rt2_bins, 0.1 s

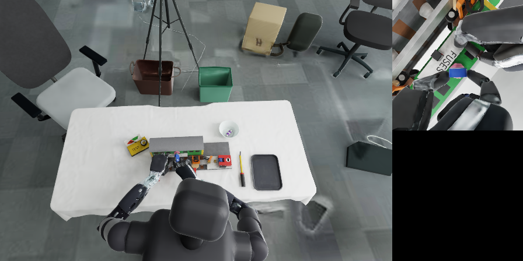R 377 96 110, 89 41 -21, -10 61 78, 25, tips 17 17 127, 21 73 147, 6 39 86, -11 34 83, -29 33 81. L 393 146 79, 66 -14 -74, 75 13 64, 0, tips -35 23 127, -30 58 142, -11 34 85, 6 36 82, 22 39 80. Camera -10 -12 1197, 46 2 -89, 7 -100 2

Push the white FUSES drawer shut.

0 128 128 128 114 127 129 255 128 128 128 128 128 128 128 128 128 128 128 128 128 128 128 128 128 128 128 128 128 255 128 128 128 128 128 128 128 128 128 128 128 128 128 128 128
